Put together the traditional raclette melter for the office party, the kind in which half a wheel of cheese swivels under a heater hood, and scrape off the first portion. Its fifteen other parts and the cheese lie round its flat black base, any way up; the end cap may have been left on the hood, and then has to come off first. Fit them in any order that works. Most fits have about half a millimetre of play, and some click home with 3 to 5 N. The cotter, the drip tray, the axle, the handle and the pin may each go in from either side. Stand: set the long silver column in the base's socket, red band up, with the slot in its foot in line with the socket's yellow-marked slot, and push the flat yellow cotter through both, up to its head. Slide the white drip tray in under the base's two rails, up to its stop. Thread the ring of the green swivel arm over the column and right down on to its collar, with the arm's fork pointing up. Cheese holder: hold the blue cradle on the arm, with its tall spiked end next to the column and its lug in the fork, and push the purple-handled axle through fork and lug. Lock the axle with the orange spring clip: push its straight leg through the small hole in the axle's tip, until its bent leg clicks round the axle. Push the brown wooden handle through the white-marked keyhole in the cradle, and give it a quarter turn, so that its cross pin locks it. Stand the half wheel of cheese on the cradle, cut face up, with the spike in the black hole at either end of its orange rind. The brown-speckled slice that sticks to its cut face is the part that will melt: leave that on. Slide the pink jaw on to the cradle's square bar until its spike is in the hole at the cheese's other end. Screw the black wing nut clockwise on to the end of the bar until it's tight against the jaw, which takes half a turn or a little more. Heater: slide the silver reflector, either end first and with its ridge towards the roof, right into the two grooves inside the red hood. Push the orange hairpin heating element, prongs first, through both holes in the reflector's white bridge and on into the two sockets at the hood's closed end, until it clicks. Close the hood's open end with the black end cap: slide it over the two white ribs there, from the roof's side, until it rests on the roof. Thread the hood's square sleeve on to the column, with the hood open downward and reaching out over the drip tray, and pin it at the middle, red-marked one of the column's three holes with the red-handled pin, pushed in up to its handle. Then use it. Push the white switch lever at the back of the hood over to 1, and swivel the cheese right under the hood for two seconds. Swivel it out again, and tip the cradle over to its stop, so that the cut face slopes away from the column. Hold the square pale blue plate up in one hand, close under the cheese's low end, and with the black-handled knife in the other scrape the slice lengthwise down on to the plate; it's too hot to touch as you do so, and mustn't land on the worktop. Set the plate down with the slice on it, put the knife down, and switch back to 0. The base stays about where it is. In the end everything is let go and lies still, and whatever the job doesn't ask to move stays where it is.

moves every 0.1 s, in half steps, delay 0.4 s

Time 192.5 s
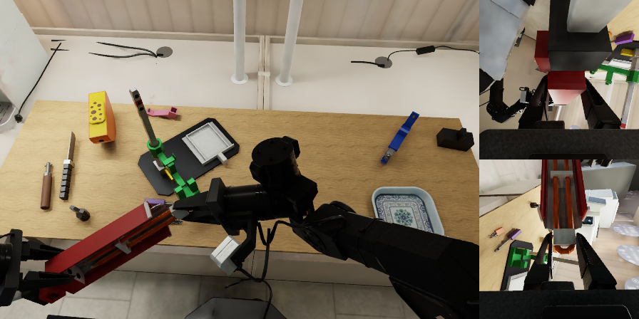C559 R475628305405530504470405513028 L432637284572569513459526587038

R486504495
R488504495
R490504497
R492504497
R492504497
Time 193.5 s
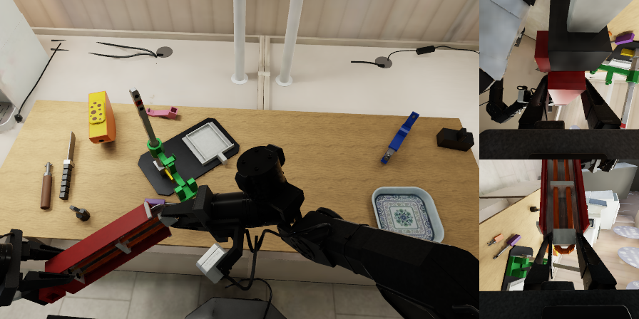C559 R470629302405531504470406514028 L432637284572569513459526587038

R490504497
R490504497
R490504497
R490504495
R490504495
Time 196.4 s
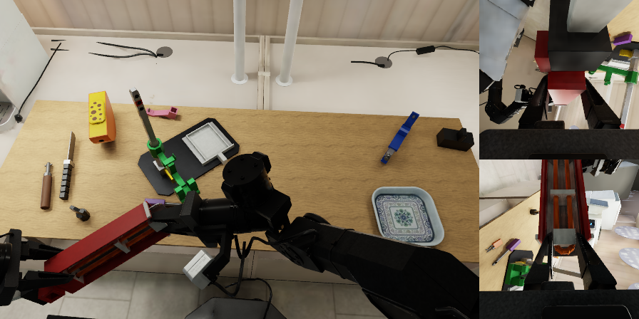C559 R466630301405531505470406514028 L432637285571569513458526587038

R502504504
R502504502
hold
hold
R526492500
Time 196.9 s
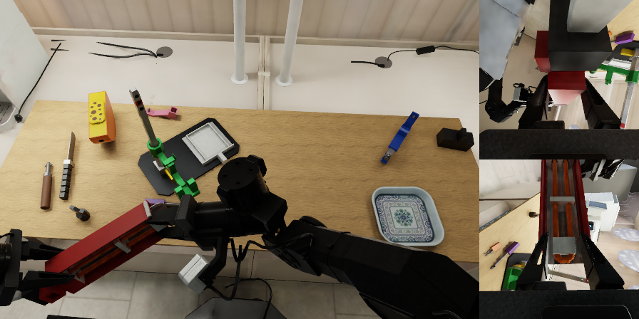C559 R464630299405531504470405513038 L432636285572568513458527587038

R554484500
R565478515498506502500
R560480526496510502500
R553492542492516503500
R550496557488520503500
R542498553490518501500
R538496555492520503500
R538498561490522505500
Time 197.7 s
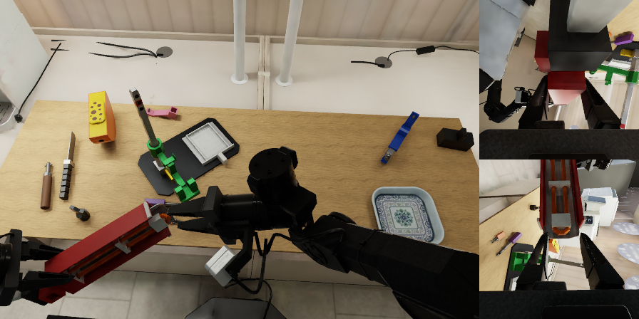C559 R476627304405530508472406519038 L432637284572569513458527587038

R543504567488524505500
R529504546494516502500
R529508544492514503500
R538506553488518503500
R547510567488524505500
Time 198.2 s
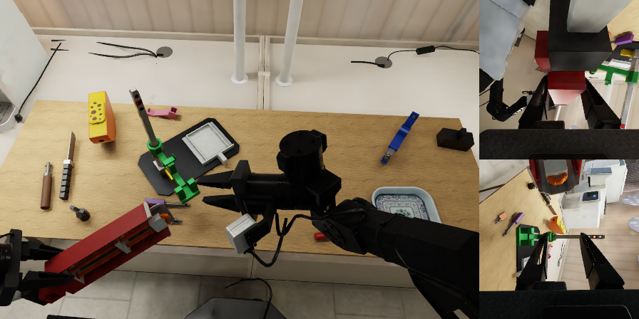C559 R486627318407529522479408533038 L432637285572569513458527587038

R529504544494516502500
R531508540494514502500
R542508549490520505500
R552512562488524507500
R535508540494514504500
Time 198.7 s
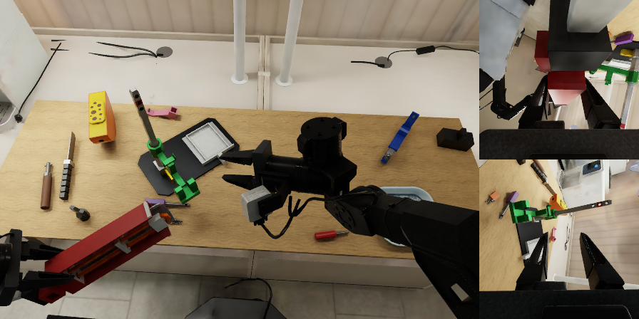C559 R494629329410529532486411543038 L432637285572569513458527587038

R535510538492514503500
R545510547490520505500
R556512556490524507500
R539510537494516504500
R538510533494514504500
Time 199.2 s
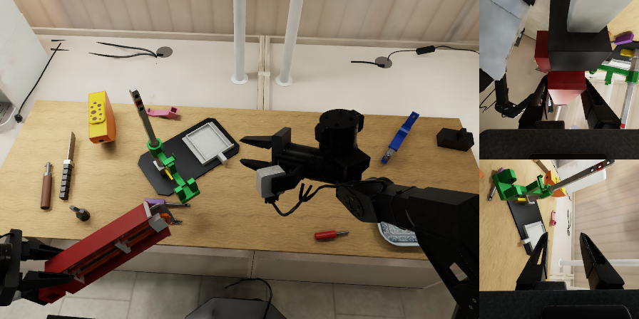C559 R502631339414529542496414551038 L432637285572569513458527587038

R549510543491520509500
R562516552489524509500
R542512533494514504500
R542512529494514504500
R553514534490520507500
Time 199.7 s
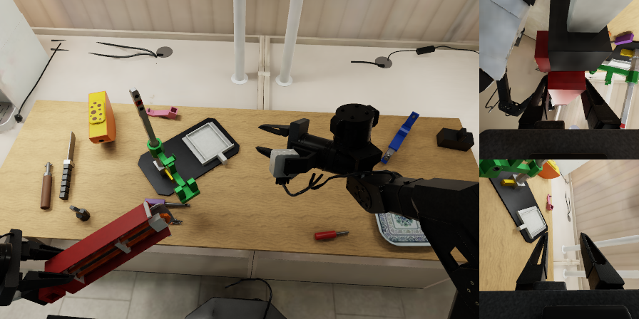C559 R512633349419528552509418557038 L432637285572569513458527587038

R565520544489524509500
R544516529494516504500
R546514527494514504500
R556514530493518509500
R569518537491522511500
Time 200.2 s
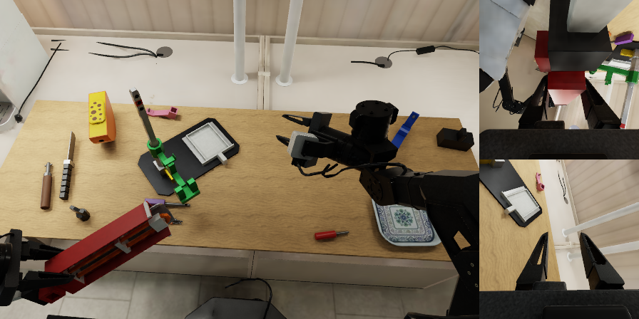C559 R526637360428528564526426562038 L432637285572569513458527587038

R548514525494516506500
R548514523496516506500
R558514526495520508500
R572522529491522511500
R551516518494514506500
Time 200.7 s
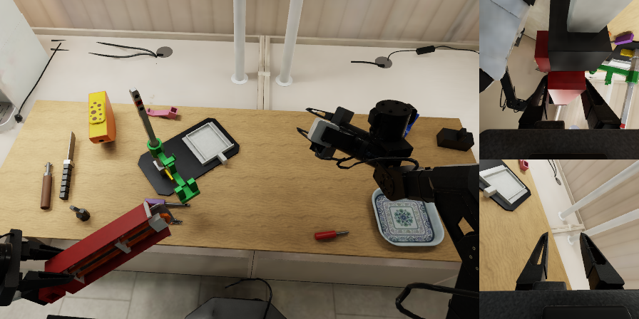C559 R537640366435528571538431562038 L432637285572569513458527587038

R549514517496514506500
R562514520495520510500
R574522523493524511500
R553518516494516506500
R549516513495514508500
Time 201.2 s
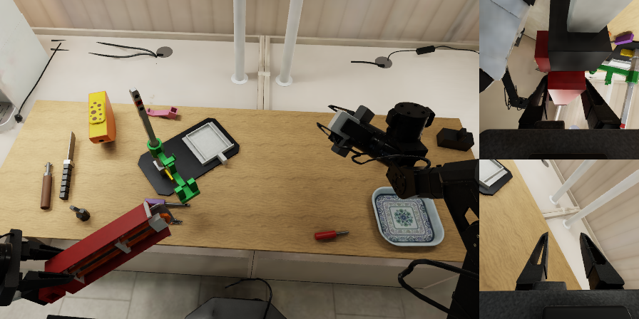C559 R550644372444527578552438559038 L432637285572569513458527587038

R561516514495518510500
R577520517495522510500
R555516510496516506500
R553516508497516508500
R563516508497520512500
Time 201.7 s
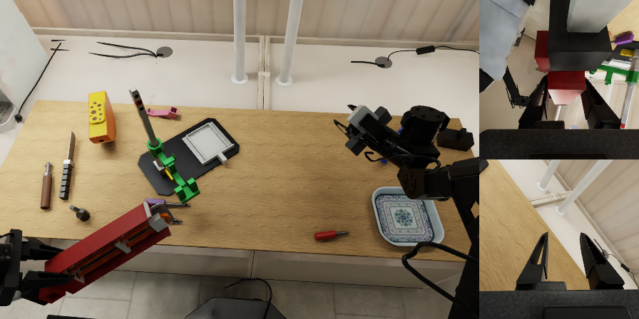C559 R565648376455527585566446552038 L432637285572569513458527587038

R577524509495522512500
R554520504496516506500
R552516502497516508500
R562514502497518512500
R578522503497522512500
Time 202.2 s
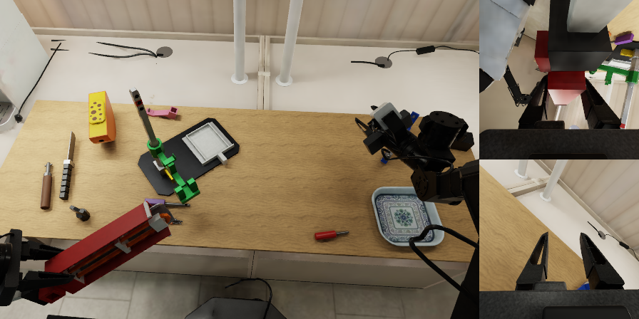C559 R578651379465526590577454544038 L432637285572569513458527587038

R558520500497516508500
R552518498499514508500
R562516498499518512500
R576524495497522512500
R556520494497516508500
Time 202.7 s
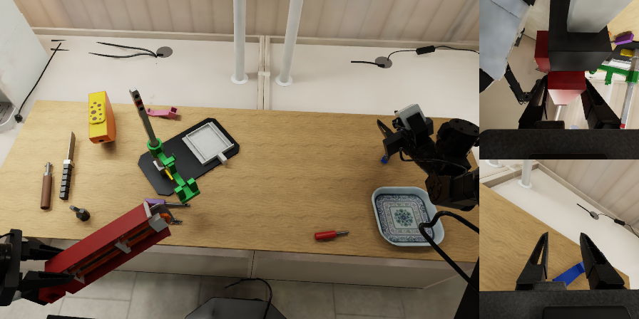C559 R595657380478527594588464531038 L432637285572569513458527587038

R552518492499516508500
R562516492501520512500
R573524489499522512500
R555520490497516508500
R553516490499514508500
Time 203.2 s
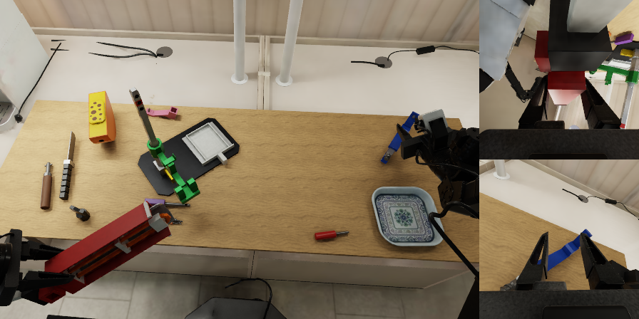C559 R608660379488527596594473519038 L432637285572569513458527587038

R563514490503518512500
R575520487501522514500
R553516490501516508500
R551512490503516508500
R559514488503518510500
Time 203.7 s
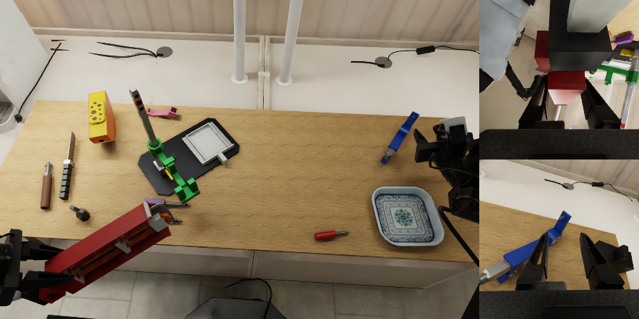C559 R620664377498527596598482507038 L432637285572569513458527587038

R561520486501518510500
R553516488501516508500
R540512495502512506500
R534510500502510504500
R530510498500508504500
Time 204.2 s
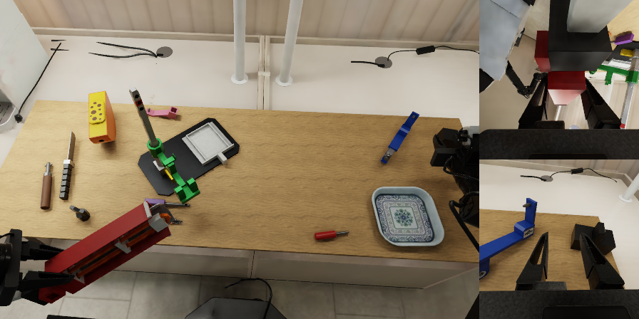C559 R636670374512527596599493490038 L432637285572569513458527587038

R524508498500506504500
R520504501502506502500
R518506499500506502500
R518508499500506502500
R520504499500506502500
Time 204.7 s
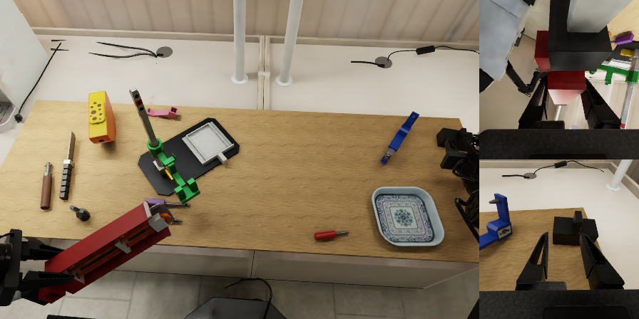C559 R643672373518526595598497483038 L432637285572569513458527587038

R518504499
R512502499
R506502500
hold
hold
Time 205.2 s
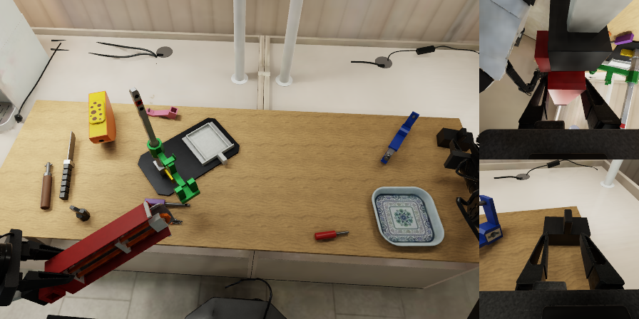C559 R647673373521526594598499479038 L432637285572569513458527587038

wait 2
R503504514500502502490
R504508526500502502490
R502510530500500502494
R497506520
R497502516
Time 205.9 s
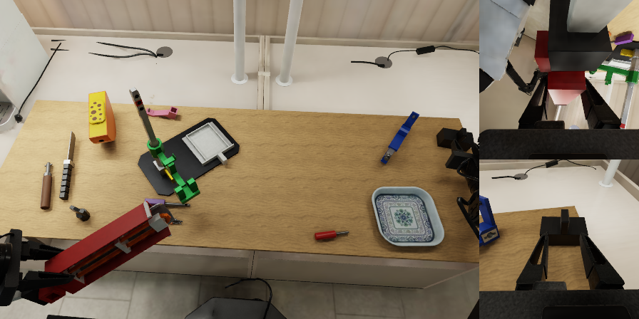C559 R648673374522526594597500477034 L432637285572569513458527587038

R499502516
R499504518
R497506518
R497504516
R499504516
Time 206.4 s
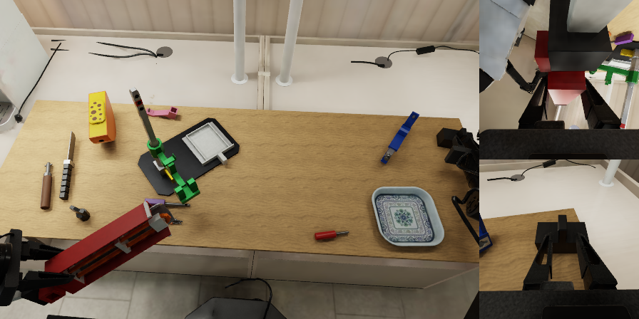C559 R650675378522526594597501477029 L432637285572569513458527587038

R499502512
R497500508
R494500504
R494500502
R496500502
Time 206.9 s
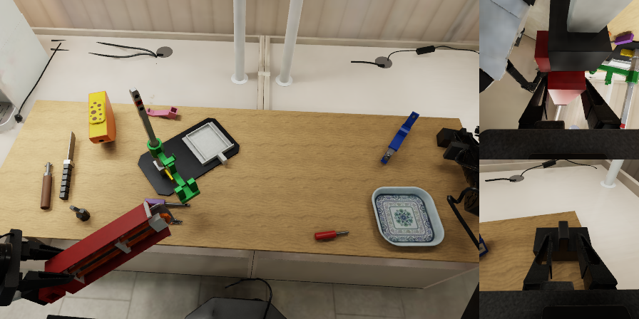C559 R650676382522526594597501477029 L432637285572569513458527587038

R496500502
hold
hold
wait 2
R500500500500500500471
R500500500500500500471
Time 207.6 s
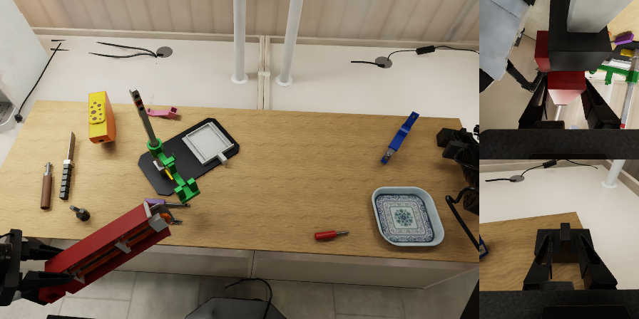C559 R650676382522526594597501477029 L432637285572569513458527587038

R500500500500500500486
R500500500500500500490
R500500500500500500490
R500500500500500500490
hold
hold
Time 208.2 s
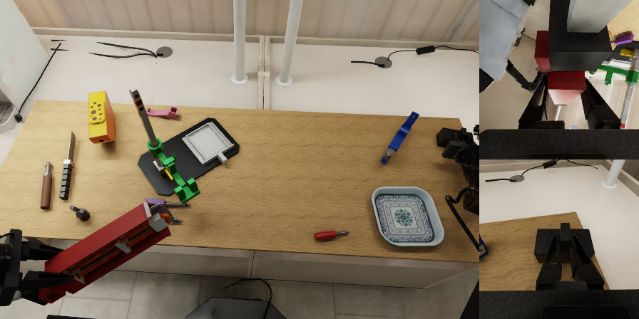C559 R650676382522526594597501477011 L432637285572569513458527587038

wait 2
R498470500 L505498510504506506490
R498442502500500502490 L509496517509514513490
R498440502 L509496515511514513490
R490430507499508512490 L516492523515518515490
R479434512494514525490 L522490533519524519490
R467432512492514529490 L531486544525530518490
R467436508494514528490 L535486546525530518490
R470446498492516529490 L544484549529530516490
R469456492490518529490 L550482553531528512490
